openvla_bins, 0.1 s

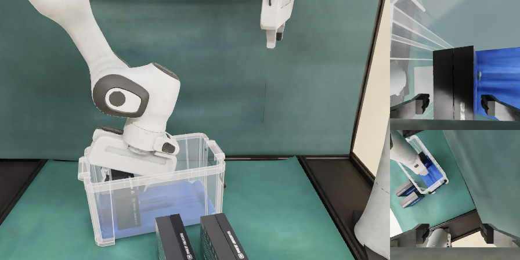R 188 -213 821, 1 90 43, 37 -40 84, 78. L -166 125 829, -37 89 28, 89 25 37, 78. Camera 563, 0 -91 -42

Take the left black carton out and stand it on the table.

128 128 128 128 128 128 255 128 128 128 128 128 129 255
